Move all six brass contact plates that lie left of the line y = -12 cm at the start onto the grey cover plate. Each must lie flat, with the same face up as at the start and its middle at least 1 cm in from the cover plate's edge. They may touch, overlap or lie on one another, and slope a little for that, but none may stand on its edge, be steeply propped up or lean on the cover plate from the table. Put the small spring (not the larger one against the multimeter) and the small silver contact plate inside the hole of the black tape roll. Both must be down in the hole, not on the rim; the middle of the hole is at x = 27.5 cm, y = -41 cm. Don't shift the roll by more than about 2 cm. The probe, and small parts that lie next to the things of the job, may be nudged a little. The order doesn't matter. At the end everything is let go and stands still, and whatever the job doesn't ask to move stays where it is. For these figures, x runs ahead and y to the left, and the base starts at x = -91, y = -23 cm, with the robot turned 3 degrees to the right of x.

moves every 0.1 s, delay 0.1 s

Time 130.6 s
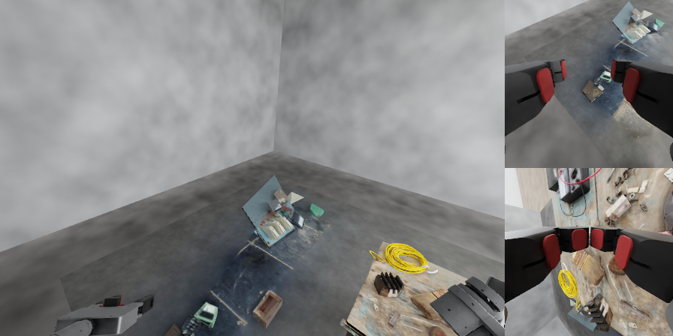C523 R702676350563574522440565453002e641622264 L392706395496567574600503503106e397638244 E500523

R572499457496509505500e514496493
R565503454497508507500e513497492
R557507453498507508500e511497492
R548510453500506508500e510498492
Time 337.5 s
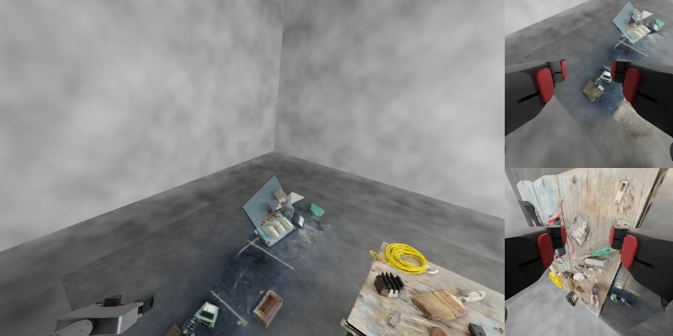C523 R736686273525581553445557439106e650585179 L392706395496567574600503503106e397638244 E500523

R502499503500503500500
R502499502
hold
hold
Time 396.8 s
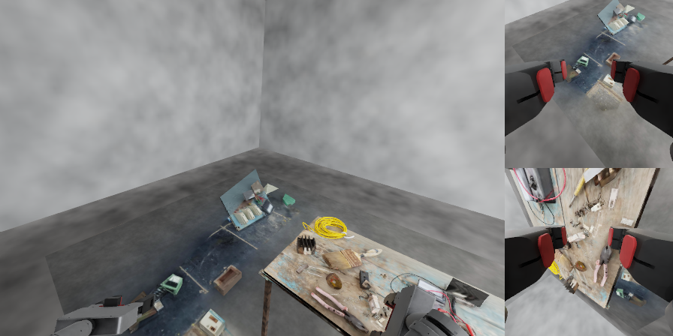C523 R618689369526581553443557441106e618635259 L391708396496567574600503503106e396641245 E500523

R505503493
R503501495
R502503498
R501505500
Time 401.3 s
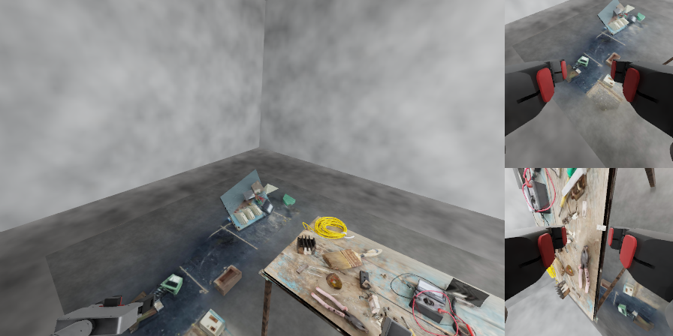C523 R611697355543573552450568446106e604639247 L391708396496567574600503503106e396641245 E500523

R501503500
R501503499500500499500
R501504499500501498500
R501504499
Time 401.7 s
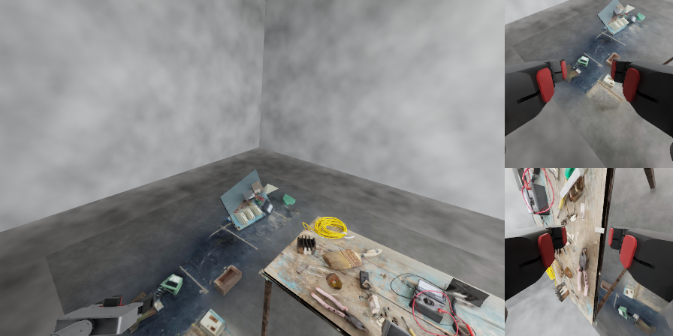C523 R611699354545573552450568447106e604639247 L391708396496567574600503503106e396641245 E500523

R501503499
R501503499
R501503499501501499500
R501503500
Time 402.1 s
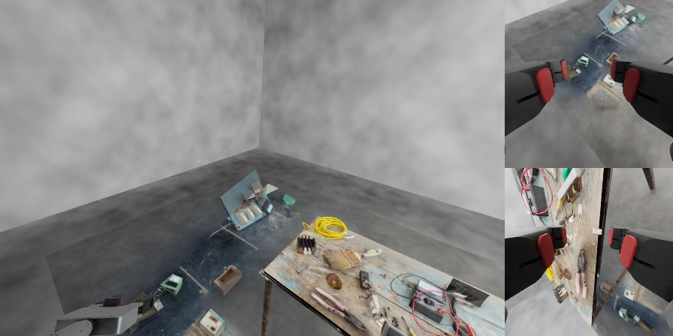C523 R611701354546572552451569448106e603639246 L391708396496567574600503503106e396641245 E500523

R501503499
R501503499
R501503499
R501503499500500499500
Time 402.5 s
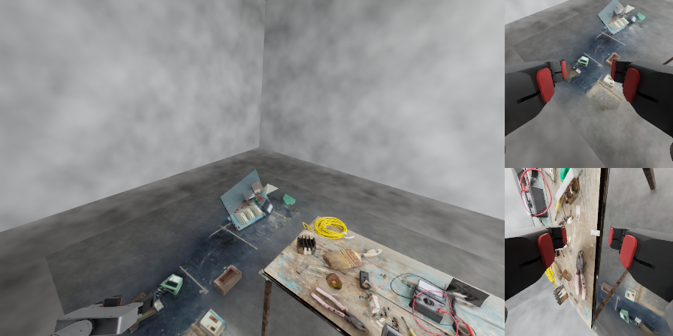C523 R611702353546572552451570448106e603639246 L391708396496567574600503503106e396641245 E500523

R501503500
R501503500500501499500
R501503499
R501502499
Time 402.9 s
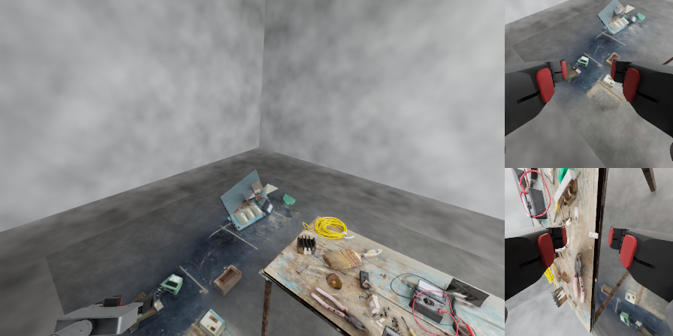C523 R612704353548571552451570448106e603639245 L391708396496567574600503503106e396641245 E500523

hold
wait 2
R500499500500500500460
R499499500501500500460
R499500500501500500460
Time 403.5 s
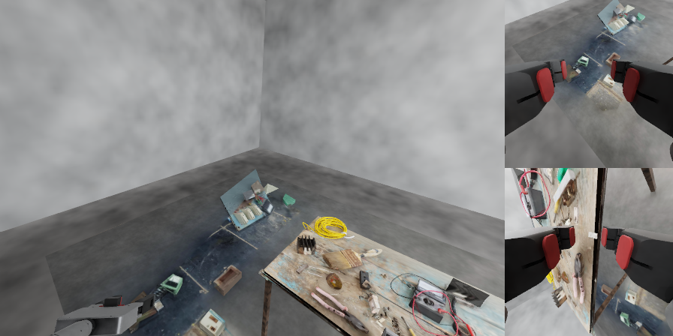C523 R612704352548571552451570448062e603639245 L391708396496567574600503503106e396641245 E500523

R500500500500500500460
R500499500500500500494
R500500500500500500488
R502499501
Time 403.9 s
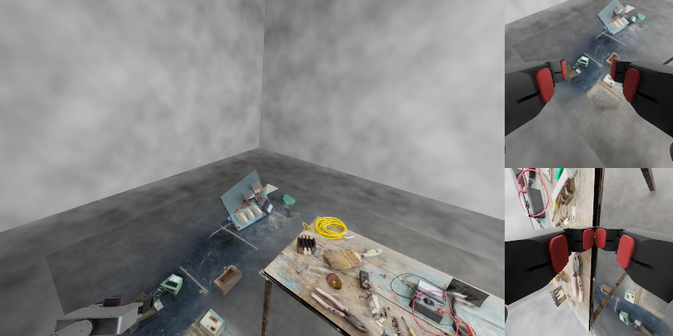C523 R611704352547571552451570448002e603639245 L391708396496567574600503503106e396641245 E500523

hold
hold
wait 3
R500493499
R499487499
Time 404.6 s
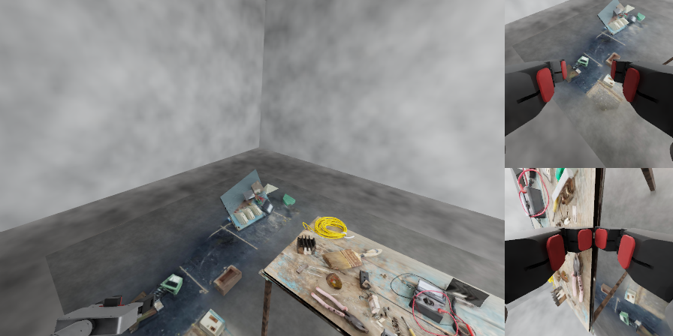C523 R611704352547571552451570448002e603639245 L391708396496567574600503503106e396641245 E500523

R499486499
R499488499
R500488500
R500487500
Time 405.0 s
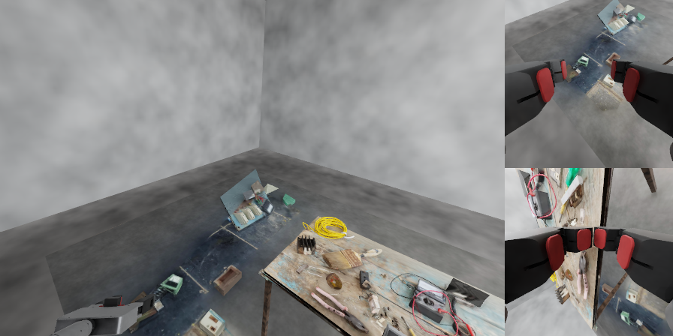C523 R612698352548571552452571448002e602639246 L391708396496567574600503503106e396641245 E500523

R500486500
R500487500
R500487501
R500489501
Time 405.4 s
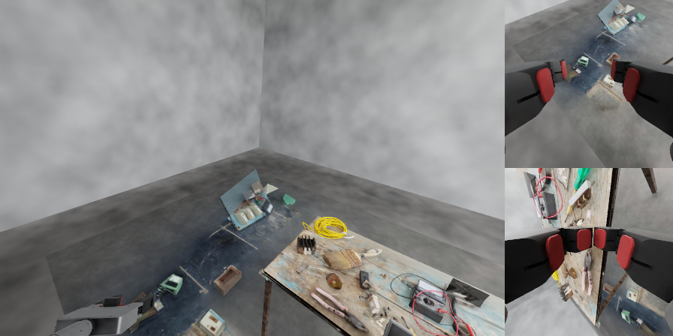C523 R612692352548571552452571448002e601639248 L391708396496567574600503503106e396641245 E500523

R499495500
hold
hold
hold
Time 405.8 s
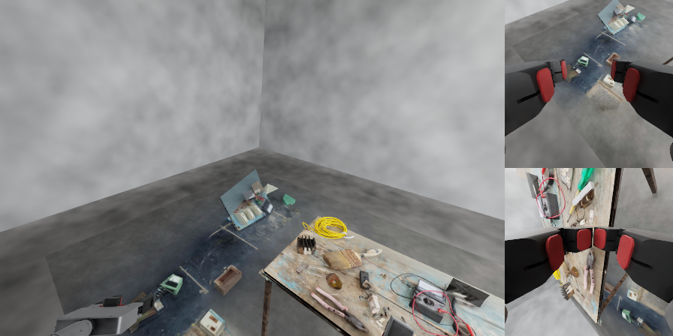C523 R612690353548571552451571449002e601639249 L391708396496567574600503503106e396641245 E500523

R506498501
R511496503498500501500
R512496504497499502500
R512496504
R513496503498500502500
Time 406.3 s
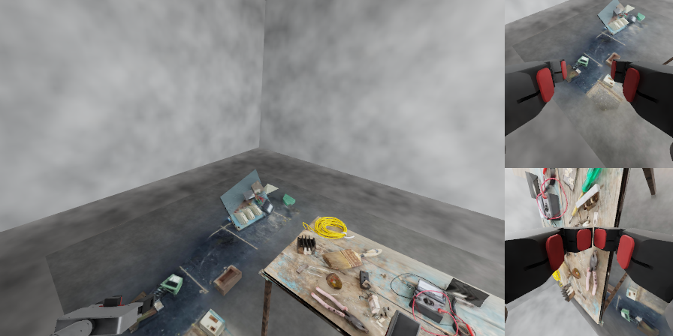C523 R616689354546573551451569447002e603638251 L391708396496567574600503503106e396641245 E500523

R513496503498500502500
R512495504498500502500
R511496503
R511496503499499502500
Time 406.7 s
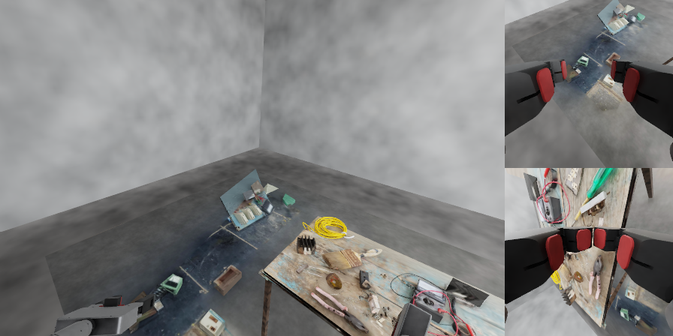C523 R622687355544575548449566445002e606638254 L391708396496567574600503503106e396641245 E500523

R512496504498499502500
R513497504498500501500
R513496504498500502500
R513496503498499502500
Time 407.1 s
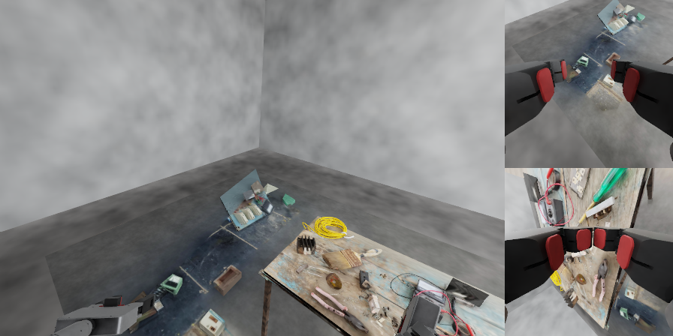C523 R627686357542578547448563442002e610637257 L391708396496567574600503503106e396641245 E500523

R513496504498499502500
R512497504
R511497503498500501500e500498507
R511497503498500502500e500498508
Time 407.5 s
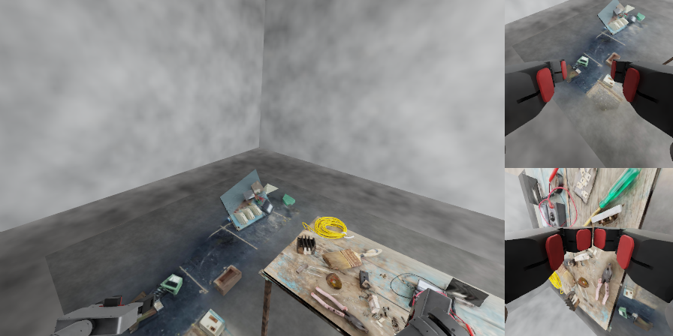C523 R633684358540580545447560440002e613636260 L391708396496567574600503503106e396641245 E500523

R511496504498500502500
R512497504498499502500
R513497504498499502500
R513498504
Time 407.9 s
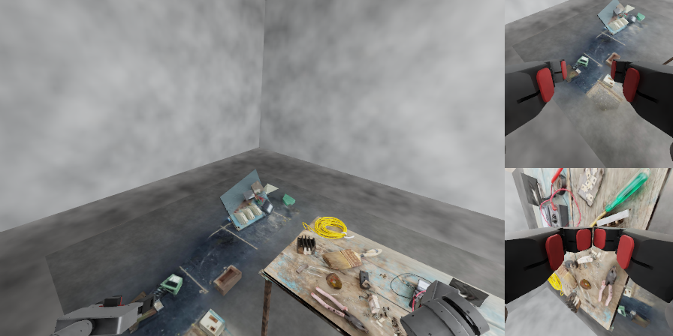C523 R638683360537582543446557438002e615635263 L391708396496567574600503503106e396641245 E500523

R513497504498500502500
R513497504498500502500
R510497503499500502500
R510498503498499502500
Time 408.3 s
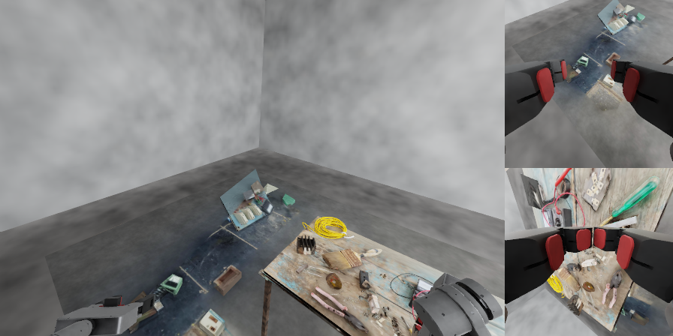C523 R643681362535584541444554437002e618633267 L391708396496567574600503503106e396641245 E500523

R512499504
R513499504498500501500
R513499504498500502500
R514498504498500502500
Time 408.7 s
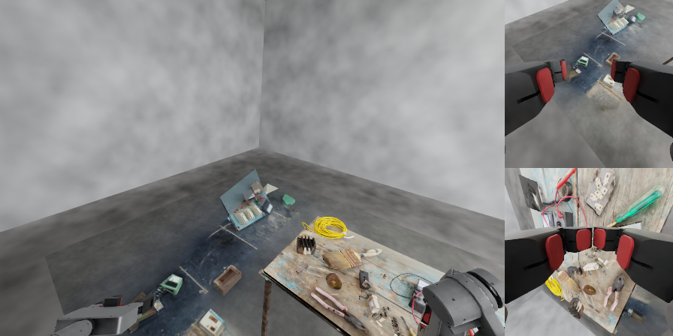C523 R649681363533587538443550434002e622631271 L391708396496567574600503503106e396641245 E500523

R514498504498499502500
R513498505498499502500
R512499504498500502500e503494509
R512499504498500502500e503494509
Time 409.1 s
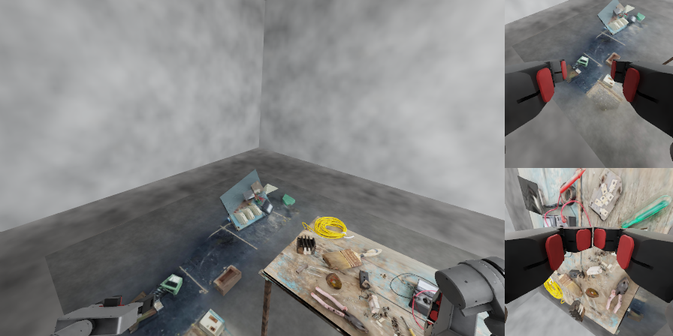C523 R654681365530589535443546432002e625628274 L391708396496567574600503503106e396641245 E500523

R513500504498499502500
R513500504
R513500504498500502500
R513500504498500502500
